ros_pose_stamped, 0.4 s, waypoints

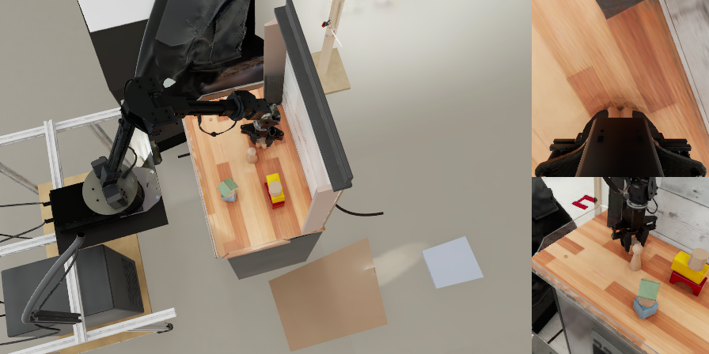R 344 54 25, -1 0 -100, 90 -44 -1, 25. Camera 237 -371 1095, 8 29 -95, 96 -27 0
pose: {position: {x: 0.3436, y: 0.0539, z: 0.0246}, orientation: {x: -0.849, y: -0.528, z: 0.007, w: 0.002}}
gripper: {position: 0.0251}

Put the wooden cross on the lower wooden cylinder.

pose: {position: {x: 0.3429, y: 0.0237, z: 0.1022}, orientation: {x: -0.778, y: -0.628, z: 0.002, w: -0.001}}
gripper: {position: 0.0133}
